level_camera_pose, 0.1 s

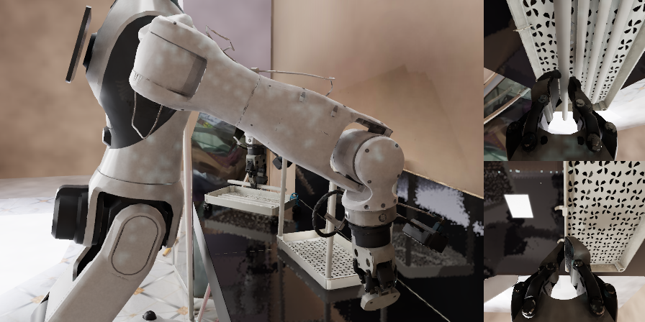R 216 355 628, 15 99 3, 21 0 -98, 0. L 48 359 1444, 0 100 0, -61 0 -80, 10. Camera 448, 0 19 98, 100 0 0
R554589407515599503521500402000 L512590611500600500439500420010

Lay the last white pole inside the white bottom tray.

R554589407514599503521499402000 L512590611500600500440500420000
